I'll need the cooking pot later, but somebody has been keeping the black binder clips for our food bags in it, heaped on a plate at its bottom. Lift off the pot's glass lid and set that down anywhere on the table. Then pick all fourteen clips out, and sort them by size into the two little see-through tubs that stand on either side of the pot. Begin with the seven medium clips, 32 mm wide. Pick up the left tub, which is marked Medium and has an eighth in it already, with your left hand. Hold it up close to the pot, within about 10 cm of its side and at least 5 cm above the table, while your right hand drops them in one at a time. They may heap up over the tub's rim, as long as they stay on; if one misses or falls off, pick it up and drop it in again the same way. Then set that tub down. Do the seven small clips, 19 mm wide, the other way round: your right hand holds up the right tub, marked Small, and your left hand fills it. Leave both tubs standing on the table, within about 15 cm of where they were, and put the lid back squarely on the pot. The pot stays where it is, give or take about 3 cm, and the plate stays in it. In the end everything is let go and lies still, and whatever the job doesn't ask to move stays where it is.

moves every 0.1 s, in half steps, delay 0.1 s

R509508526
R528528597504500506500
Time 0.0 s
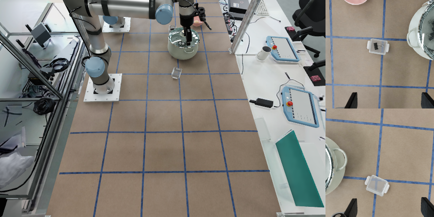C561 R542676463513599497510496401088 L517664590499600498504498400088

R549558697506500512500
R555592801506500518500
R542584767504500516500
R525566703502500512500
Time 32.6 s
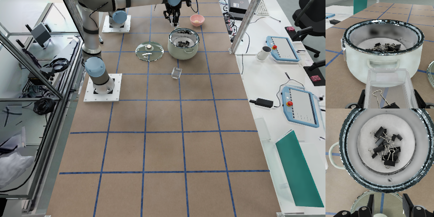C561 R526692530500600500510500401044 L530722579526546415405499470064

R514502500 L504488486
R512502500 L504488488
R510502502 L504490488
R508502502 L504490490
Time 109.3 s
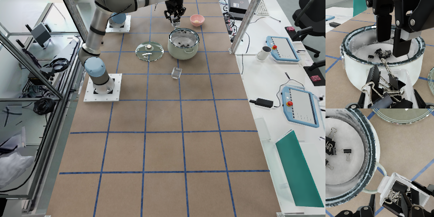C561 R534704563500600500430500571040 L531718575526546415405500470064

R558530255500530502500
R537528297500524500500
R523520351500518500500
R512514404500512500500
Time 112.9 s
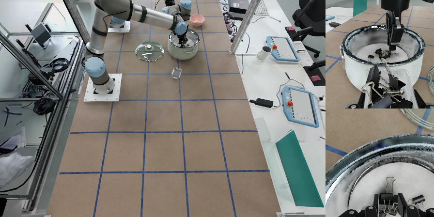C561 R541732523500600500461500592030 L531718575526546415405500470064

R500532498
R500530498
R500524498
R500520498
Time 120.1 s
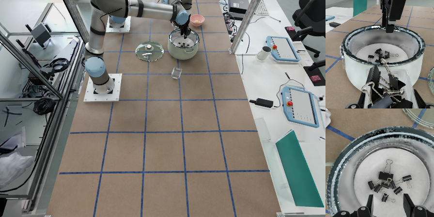C561 R544714526506600502454501589046 L531718575526546415405500470064

R500488498500506498500
R500490498
R500492500
R500494500
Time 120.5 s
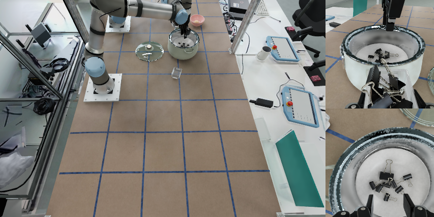C561 R544713525506600502457501590046 L531718575526546415405500470064

hold
hold
hold
hold
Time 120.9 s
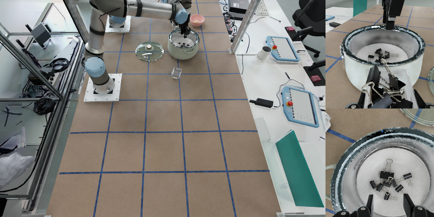C561 R544713525507600502457501590046 L531718575526546415405500470064

hold
R500512500500502502500
R500522500500506504500
R498534500500510504500
R498542500500514506500
R498546500500516506500
R498548500498516506500
R498548498498516506500
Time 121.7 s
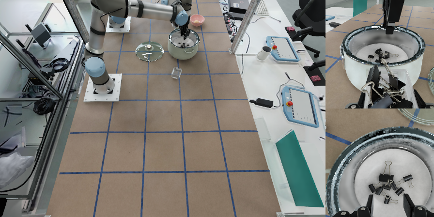C561 R544717525505600501461501592046 L531718575526546415405500470064

R498550498498516506500
R498550498498516506500
R498550498498516506500
R498550498498514506500
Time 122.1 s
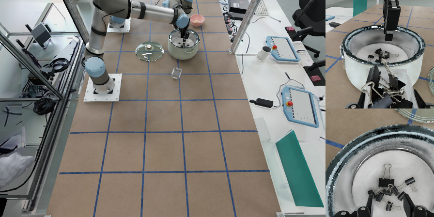C561 R544722525503600500467500594046 L531718575526546415405500470064

R498548500500512504500
R498548500500510504500
R498548500500508502500
R498550498500506502500
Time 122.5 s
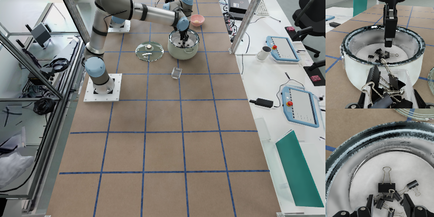C561 R543727525501600500472500596046 L531718575526546415405500470064

R500550498
R500546498
R500542498
R500538498
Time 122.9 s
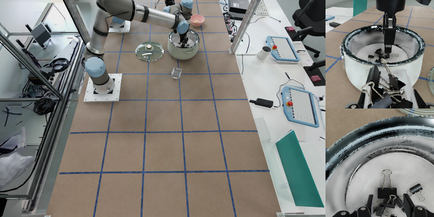C561 R543732525500600500473500596046 L531718575526546415405500470064

R500536498
R500532498
R500530498
R500524498
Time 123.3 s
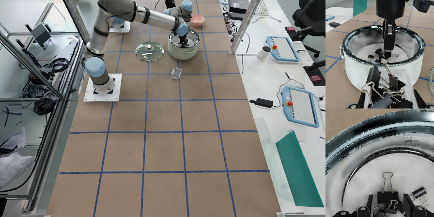C561 R543736525500600500473500596046 L531718575526546415405500470064

R500520500
R500514500
R500510500
R500508500500502502460
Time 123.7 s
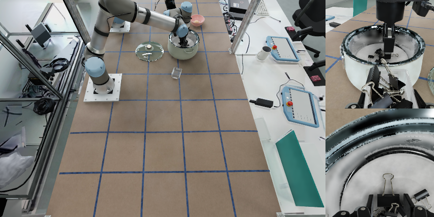C561 R543738525500600500473500596046 L531718575526546415405500470064

R500506498500502502460
R500506498500500500460
hold
R502500498500500500465
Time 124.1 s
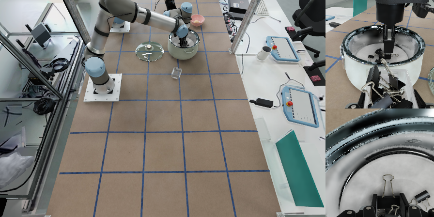C561 R543739525500600500474500597033 L531718575526546415405500470064

R500500500500500500468
R500500500500500500468
R500500500500500500468
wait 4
R498478500
R498456500
R498426506500494500490
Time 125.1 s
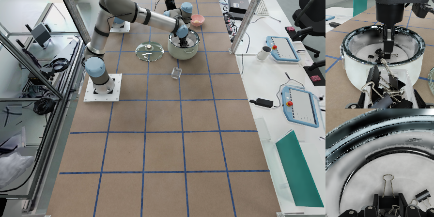C561 R543739525500600500474500597031 L531718575526546415405500470064

R500398516500490500490
R499382534500474500490
R497376552500462500490
R495372564500452498490
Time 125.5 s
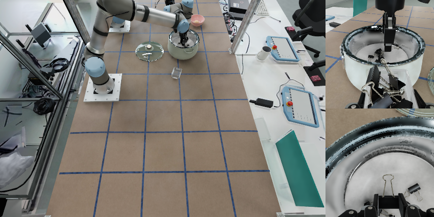C561 R543729527499600500470500595031 L531718575526546415405500470064

R496372574500446498490
R494372578500442498490
R494372580500442498490
R495400560500454498490
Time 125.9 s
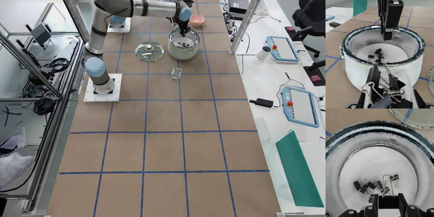C561 R543715535500600500451500587031 L531718575526546415405500470064

R495432542500468500490
R497460524500482500490
R498478512500490500490
R498488508
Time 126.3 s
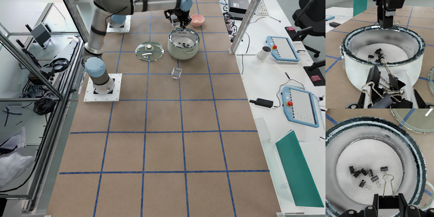C561 R542705540500600500438500578031 L531718575526546415405500470064

R498494504
R500496504
hold
hold
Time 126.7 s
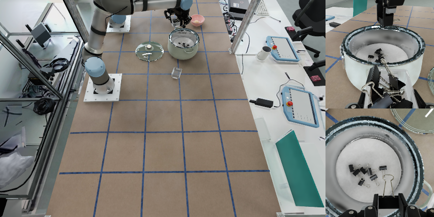C561 R542704541500600500437500577031 L531718575526546415405500470064

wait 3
R500502500
R498502508500490500490
R495502522500478500490
R491502538500462500490
R487500554500446500490
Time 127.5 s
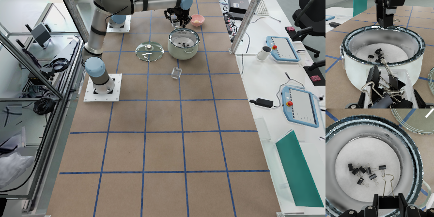C561 R542704542500600500434500575031 L531718575526546415405500470064

R484502568500432500490
R478502581500420500490
R474502591500410500490
R470502597500402500490
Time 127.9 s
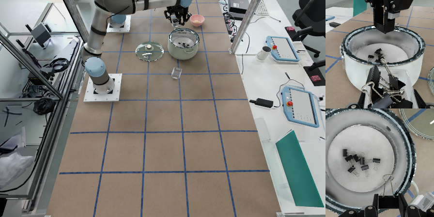C561 R540705550500600500417500556031 L531718575526546415405500470064

R466504603500396500490
R462504605500394500490
R460506603500394500490
R458506601500398500490
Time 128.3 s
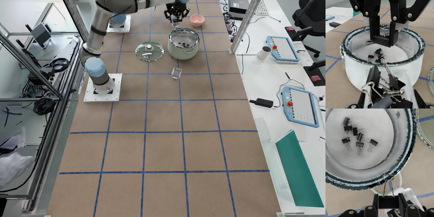C561 R537705562500600500401500517031 L531718575526546415405500470064

R460506593500404500490
R462504585500412500490
R466504575500424500490
R469504561500436500490
